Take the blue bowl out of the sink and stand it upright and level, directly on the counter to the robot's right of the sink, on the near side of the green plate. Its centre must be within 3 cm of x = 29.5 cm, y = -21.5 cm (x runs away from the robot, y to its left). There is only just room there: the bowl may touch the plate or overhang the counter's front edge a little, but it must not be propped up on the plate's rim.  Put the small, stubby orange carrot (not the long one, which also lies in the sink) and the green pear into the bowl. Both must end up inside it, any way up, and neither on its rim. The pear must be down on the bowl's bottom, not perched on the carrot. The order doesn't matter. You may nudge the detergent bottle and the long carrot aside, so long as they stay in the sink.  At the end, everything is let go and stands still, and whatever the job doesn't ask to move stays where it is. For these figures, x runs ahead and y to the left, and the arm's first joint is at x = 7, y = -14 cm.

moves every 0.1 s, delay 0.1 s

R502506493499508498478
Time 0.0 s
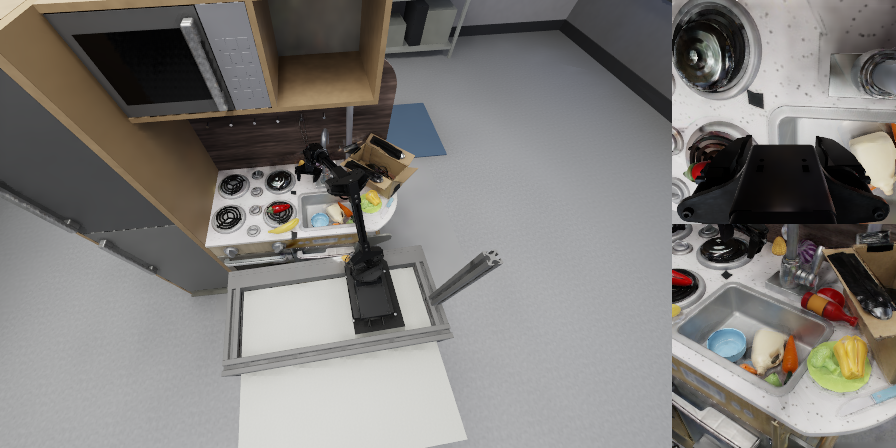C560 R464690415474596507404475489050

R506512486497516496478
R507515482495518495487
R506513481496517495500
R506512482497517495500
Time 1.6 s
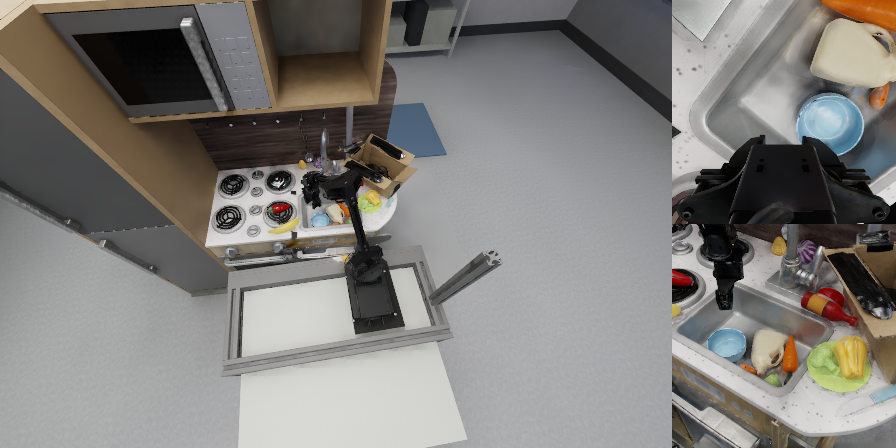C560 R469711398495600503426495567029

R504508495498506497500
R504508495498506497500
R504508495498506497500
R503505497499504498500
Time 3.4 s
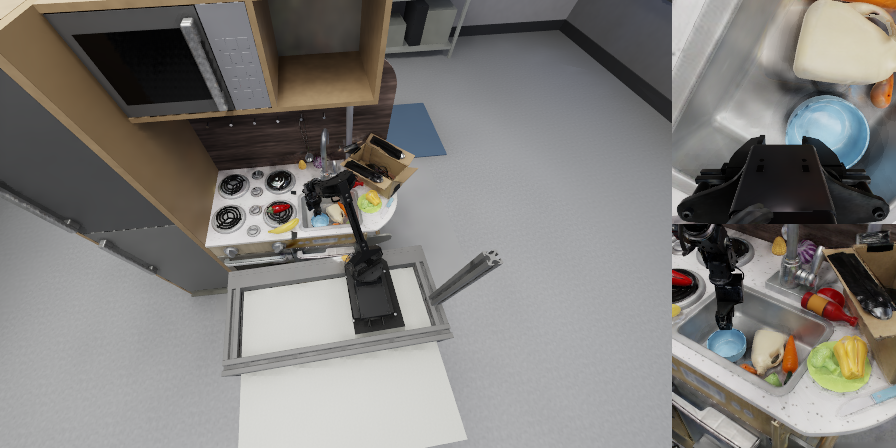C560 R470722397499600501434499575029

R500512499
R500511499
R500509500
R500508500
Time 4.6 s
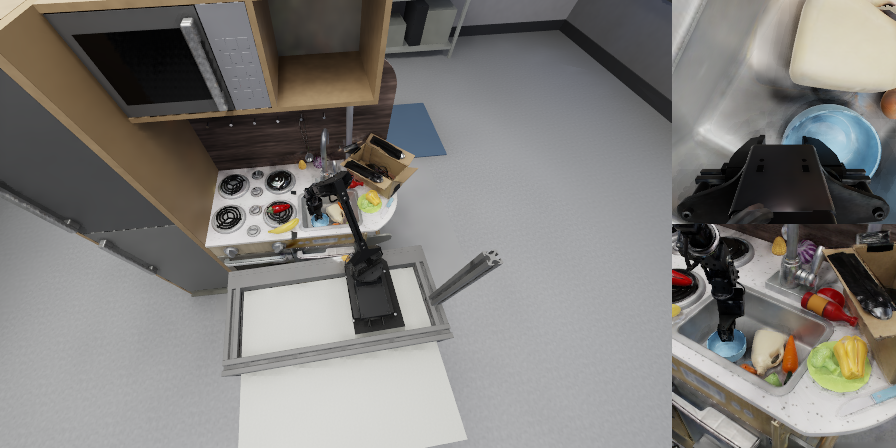C560 R470729396500600500434500575022

R499500500500500500484
hold
hold
hold
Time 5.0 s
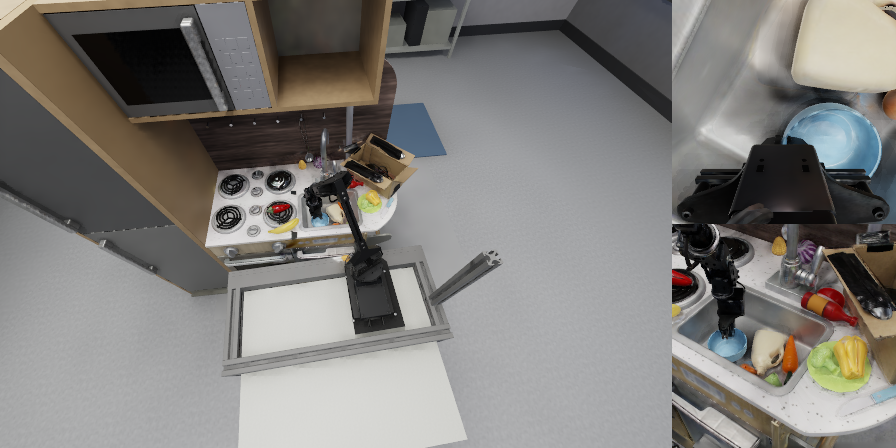C560 R470729396500600500434500575004

R500478500
R500456500
R500443501
R499439502
R500463502
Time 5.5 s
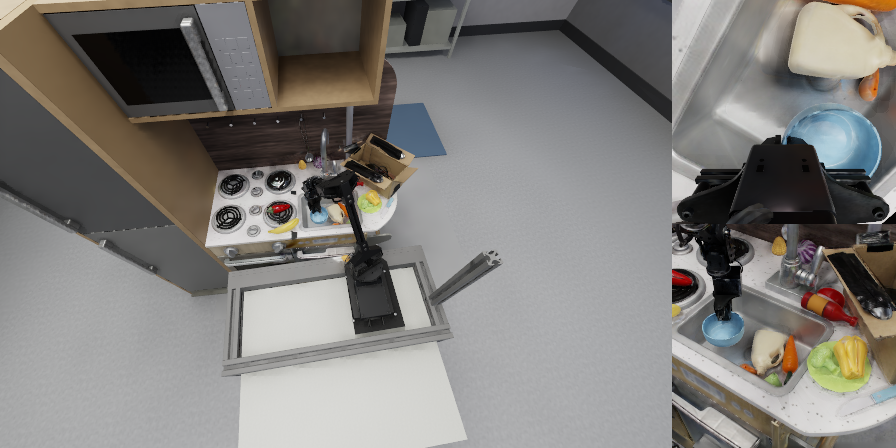C560 R470715395500600498434502575004

R500485503
R501497501
hold
R502499500
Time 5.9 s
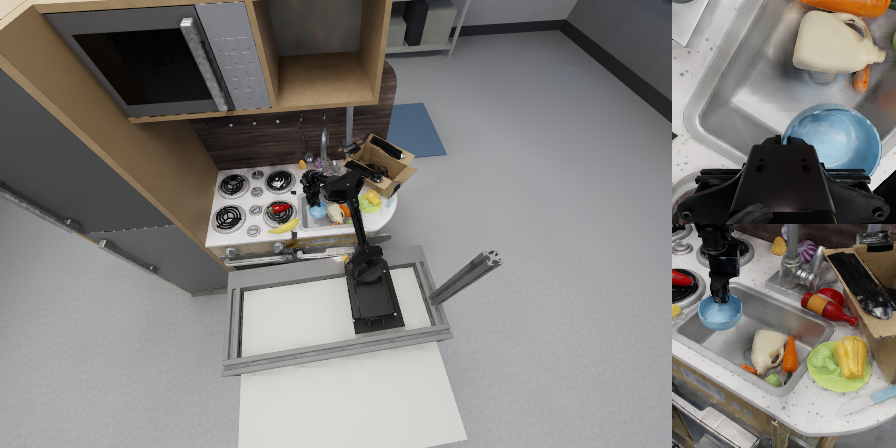C560 R469707396498600501434498575004

R502499500
hold
hold
R513493496500495500497
R526485493500491500497
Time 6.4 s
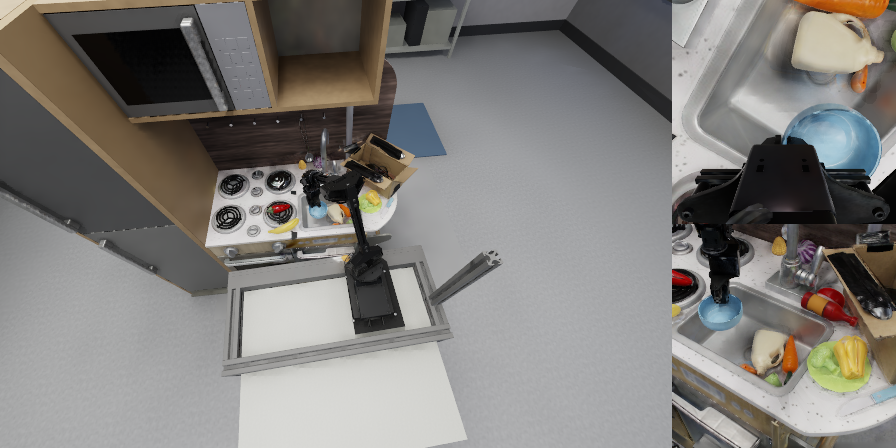C560 R470707396499600500433499574004

R524486494500492500497
R528488496501494501497
R534493492500491500497
R530495493500493500497
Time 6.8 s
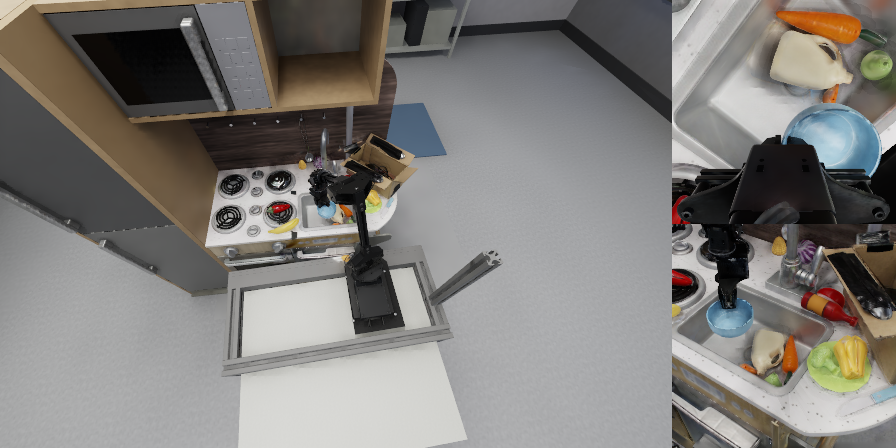C560 R480704392500600499423501564004

R531496495501493501497
R534498493502491501497
R535499493501492501497
R536499493501492501497
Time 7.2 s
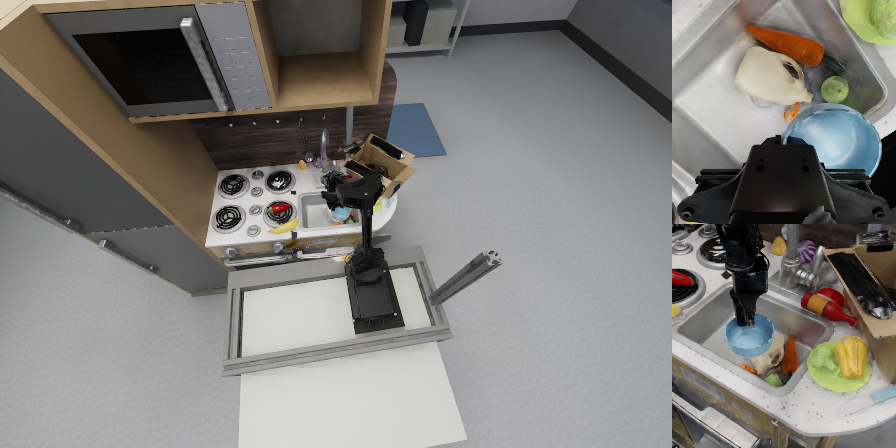C560 R492703389501600498415501553004

R537499492501492501497
R536499492501493501497
R536499493502493501497
R537500492502492501497
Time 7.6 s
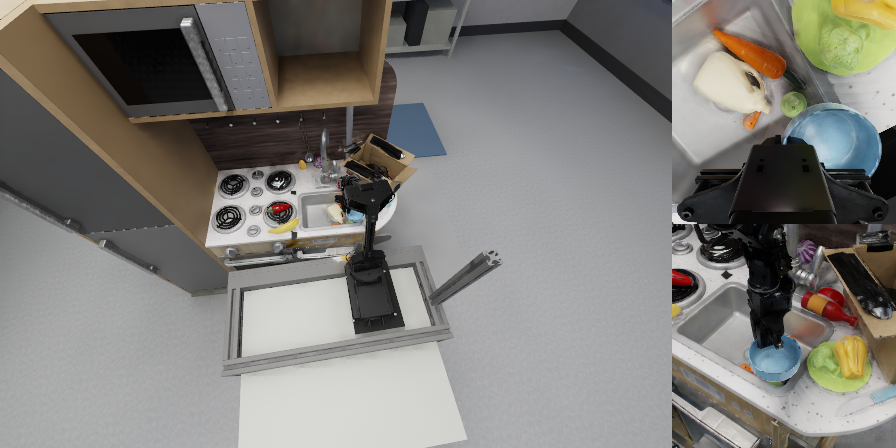C560 R506703385501600499408501539004

R534500493501494501497
R529505494501495501497
R524508495502495501497
R520509495501497500497
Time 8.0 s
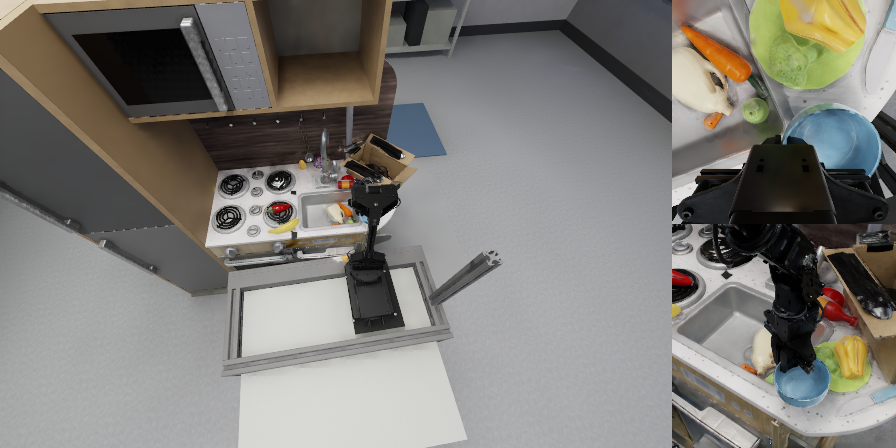C560 R518704383501600500404501527004

R512511497500499500497
R506512499
R503513498500499501497
R502511498
